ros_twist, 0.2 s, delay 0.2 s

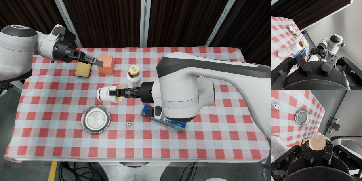R 413 33 233, 18 88 -44, -36 47 80, 60. L 512 106 289, -30 -95 -6, -42 8 91, 85. Camera 136 -34 858, 42 0 -91, 0 -100 0

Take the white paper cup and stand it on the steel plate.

right_twist: {linear: {x: -0.039, y: 0.139, z: -0.111}, angular: {x: -1.07, y: 0.19, z: 0.13}}
right_gripper: {position: 0.061}
left_twist: {linear: {x: 0.000, y: -0.002, z: 0.003}, angular: {x: -0.01, y: -0.02, z: 0.01}}
left_gripper: {position: 0.085}
